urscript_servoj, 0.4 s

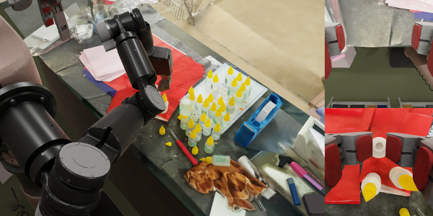R joints -33 118 -154 58 30 -89 -144, 497 -15 69, 28 19 -94, 56 -83 0, 15. L joints -148 -73 116 -114 -72 146 -71, 342 417 156, 0 -1 -100, 0 -100 1, 106. Camera -62 -719 986, 42 50 -76, 76 -64 0
servoj([-0.5774, 2.0655, -2.6951, 1.0117, 0.5192, -1.5495, -2.5116]) # right
rq_move(218) # right
servoj([-2.5796, -1.2734, 2.0267, -1.9971, -1.2509, 2.5537, -1.2434]) # left
rq_move(0) # left

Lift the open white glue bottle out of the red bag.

servoj([-0.4661, 2.0712, -2.6247, 1.0752, 0.5861, -1.6789, -2.4994]) # right
rq_move(219) # right
servoj([-2.6534, -1.2333, 1.9808, -2.0978, -1.4424, 2.5118, -1.2558]) # left
rq_move(131) # left
